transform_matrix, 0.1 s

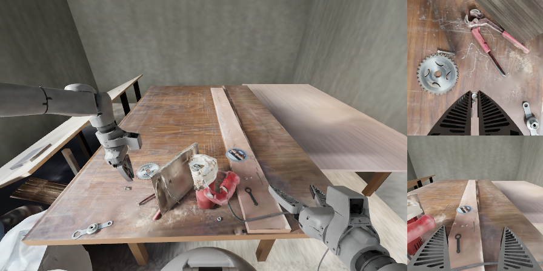R 220 -247 190, 93 3 -36, 2 -100 -3, 119. L 379 337 73, -1 -9 -100, -99 -12 2, 12. Base. Camera -116 26 603, 84 0 -54, -1 -100 0
right matrix: 0.360 0.019 0.933 0.220 -0.022 -0.999 0.029 -0.247 0.933 -0.031 -0.360 0.190; gripper: 0.119
left matrix: 0.120 -0.993 -0.012 0.379 -0.989 -0.118 -0.089 0.337 0.087 0.022 -0.996 0.073; gripper: 0.012
base: 0.000 0.000 0.000

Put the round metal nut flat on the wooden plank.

right matrix: 0.361 0.019 0.932 0.220 -0.022 -0.999 0.029 -0.247 0.932 -0.031 -0.360 0.190
left matrix: 0.122 -0.993 -0.012 0.378 -0.989 -0.120 -0.088 0.337 0.086 0.023 -0.996 0.073; gripper: 0.008
base: 0.009 -0.002 0.000
